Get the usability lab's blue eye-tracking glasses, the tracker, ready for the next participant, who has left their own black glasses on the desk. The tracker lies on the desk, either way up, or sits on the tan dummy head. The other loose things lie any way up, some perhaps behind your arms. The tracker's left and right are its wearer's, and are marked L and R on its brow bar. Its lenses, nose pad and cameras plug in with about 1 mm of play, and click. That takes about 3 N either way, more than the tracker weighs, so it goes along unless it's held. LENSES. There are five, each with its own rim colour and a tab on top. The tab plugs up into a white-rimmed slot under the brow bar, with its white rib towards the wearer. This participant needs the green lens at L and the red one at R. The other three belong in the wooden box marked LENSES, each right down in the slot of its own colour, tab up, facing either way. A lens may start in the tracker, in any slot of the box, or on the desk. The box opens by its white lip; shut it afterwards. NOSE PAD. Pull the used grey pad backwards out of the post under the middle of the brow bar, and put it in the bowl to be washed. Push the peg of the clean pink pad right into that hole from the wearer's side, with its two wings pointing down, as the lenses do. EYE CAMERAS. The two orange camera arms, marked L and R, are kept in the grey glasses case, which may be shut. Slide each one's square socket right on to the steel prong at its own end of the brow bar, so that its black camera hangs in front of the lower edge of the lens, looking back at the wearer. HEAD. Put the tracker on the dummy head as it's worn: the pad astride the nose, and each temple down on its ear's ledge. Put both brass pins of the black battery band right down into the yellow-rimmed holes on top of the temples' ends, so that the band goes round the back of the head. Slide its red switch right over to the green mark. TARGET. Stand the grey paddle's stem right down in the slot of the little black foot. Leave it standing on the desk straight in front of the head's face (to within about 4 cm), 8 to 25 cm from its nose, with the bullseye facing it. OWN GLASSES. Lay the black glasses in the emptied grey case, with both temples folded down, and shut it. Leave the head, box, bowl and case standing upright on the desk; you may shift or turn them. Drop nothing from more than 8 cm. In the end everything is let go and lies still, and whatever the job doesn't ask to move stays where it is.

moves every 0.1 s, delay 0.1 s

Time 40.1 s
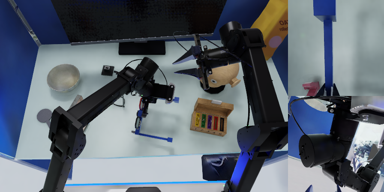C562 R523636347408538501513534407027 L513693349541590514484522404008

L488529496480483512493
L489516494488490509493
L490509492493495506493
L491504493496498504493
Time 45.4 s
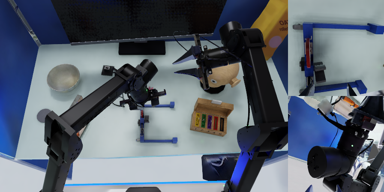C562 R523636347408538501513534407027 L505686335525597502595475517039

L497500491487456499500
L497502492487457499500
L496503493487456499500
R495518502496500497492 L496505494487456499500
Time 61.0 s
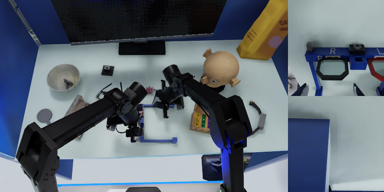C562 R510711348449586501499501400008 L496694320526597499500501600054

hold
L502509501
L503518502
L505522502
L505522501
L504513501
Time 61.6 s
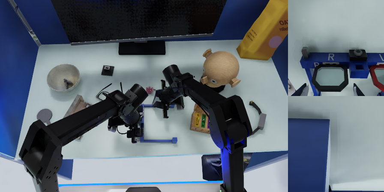C562 R510711348449586501499501400008 L497699321526597499500501600054

L502507500
L501504499
L500504499
L500504499500500501460
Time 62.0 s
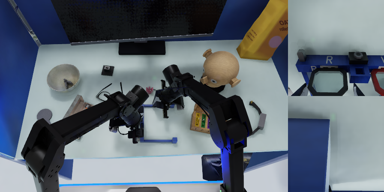C562 R510711348449586501499501400008 L498701321526596499500501600054

L500503499500500501460
L500502500500500501460
L500502500500500500460
L500502500500500500460
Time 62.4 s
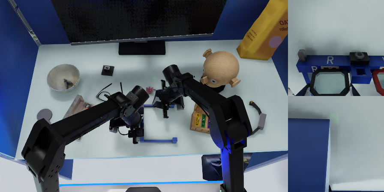C562 R510711348449586501499501400008 L498701321526597499500501600046

R502503501501499499493 L501500501
R505506502502499497493 L502498501501500499490
R507507502502499496493 L503497501501500498490
R509510503503499494493 L504495502
R508509503503499494493 L504495502
R508509503503499494493 L503494502
R507507503502499495493 L502492501
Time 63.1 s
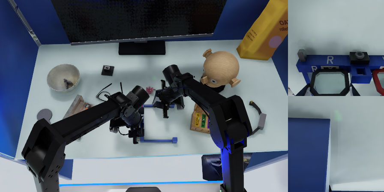C562 R510712348449586501499501400008 L498701321526596499500501600046

R505506502502499497493 L501491501
R504504501501500498493 L500489500
R502502501 L499488500500500500490
R501501500500500500493 L499486500
R499499499500500501493 L498486499
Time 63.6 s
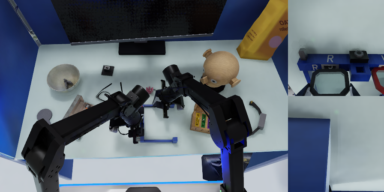C562 R510712348449586501500501400008 L498700321526597499500501600046

L498487499
L499487500
L499490500
L499493500
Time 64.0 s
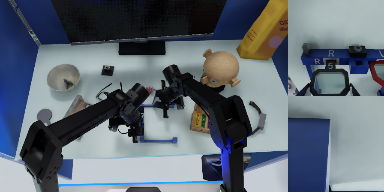C562 R510712348449586501500501400008 L498697321526597499500501600046

L499494500
L499495500
L499495500
L500496501
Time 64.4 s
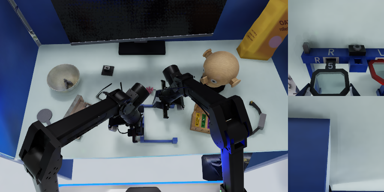C562 R510712348449586501499501400008 L498696321526597499500501600046

L500497501
hold
hold
hold
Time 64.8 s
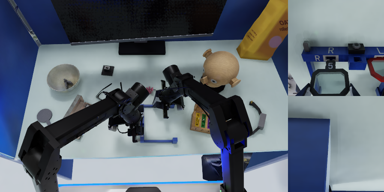C562 R510712348449586501499501400008 L498695321526597499500501600046

hold
R499500501500500500514
R499500501500500500513
R500500501500500500510
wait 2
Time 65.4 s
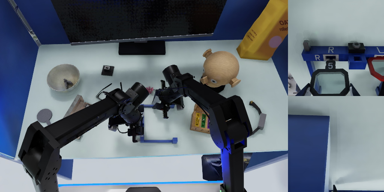C562 R510711348449586501500501400019 L498695321526596499500501600046

hold
R507489500 L500489499504504499490
R513478499 L499478499509508498490
R508463490501497505500 L497473499519516494490
R499455482502493511500 L497475498527523492490
R491448472504489516500 L500474501533527489490
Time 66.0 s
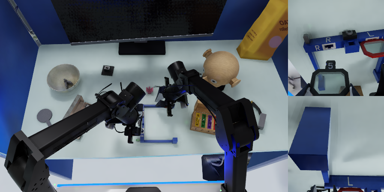C562 R513702347446584501501502400019 L497687319533594509512486598046

R489443468506488518500 L502472504535528488490
R490438468510487520500 L502472504536528488490
R492438468512487520500 L502471503536528488490
R494439467514487520500 L502469502536528488490
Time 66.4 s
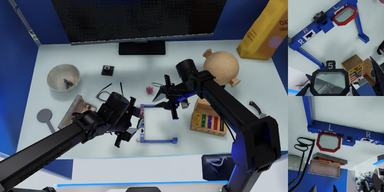C562 R509681336428569499514514402019 L496677318554579530538446575046

R496439466515487521500 L503468501536529488490
R497443466516486521500 L503468500536529488490
R499448466517487521500 L502468499537529488490
R500461472514489517500 L502467497537529488490
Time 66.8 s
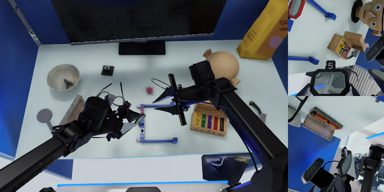C562 R508659323413549498522536410019 L495666317576555535546417531046

R500469478512491513500 L502466496537529487490
R499484489507495507500 L501468495536528488490
R499493496504498504500 L500470494534527489490
L501478495527522491490
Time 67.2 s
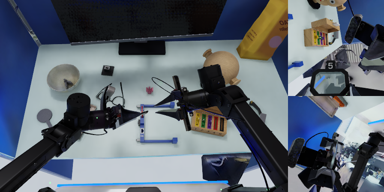C562 R508649317407537495524550417019 L495655315593529522533408480046

R500498499 L501483496522517493490
R500497498 L501489498514509495490
R500497498 L501494500508504497490
R499498499 L501497501504501499490
